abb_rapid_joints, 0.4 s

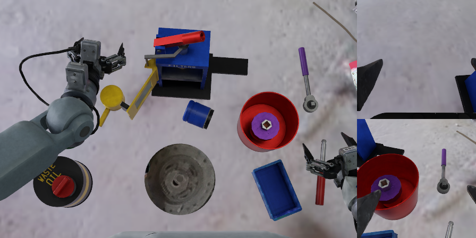R joints -121 49 43 114 33 -2 -8, 294 -336 224, 77 22 -59, 27 -96 0, 101. L joints 38 -34 34 -101 -69 4 -35, 549 219 240, 82 -12 -56, -14 -99 0, 101. Camera 127 26 1329, 19 0 -98, 0 -100 0
T_ROB_R: MoveAbsJ [-121.4,49.1,42.9,113.5,32.5,-2.0,-7.6], vmax, fine, tool0;
T_ROB_R: g_MoveTo 101.4;
T_ROB_L: MoveAbsJ [38.3,-34.2,34.5,-101.3,-68.8,4.3,-34.9], vmax, fine, tool0;
T_ROB_L: g_MoveTo 101.4;

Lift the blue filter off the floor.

T_ROB_R: MoveAbsJ [-120.9,48.6,41.8,113.3,31.7,-2.3,-7.7], vmax, fine, tool0;
T_ROB_R: g_MoveTo 94.7;
T_ROB_L: MoveAbsJ [38.4,-33.6,35.0,-101.5,-69.2,4.3,-34.4], vmax, fine, tool0;
T_ROB_L: g_MoveTo 61.7;
